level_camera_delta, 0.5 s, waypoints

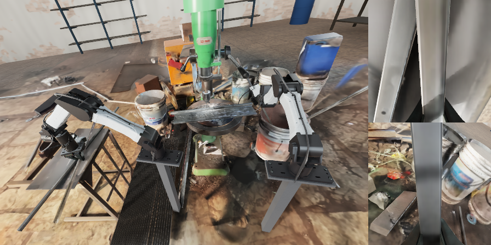R 464 608 1010, 12 34 93, 89 -46 5, 13. L -645 616 545, 0 100 -1, 97 0 23, 13. Camera 569, -7 62 78, 99 12 0

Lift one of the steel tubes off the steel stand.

R497501498499498500527 L505509500500499498487
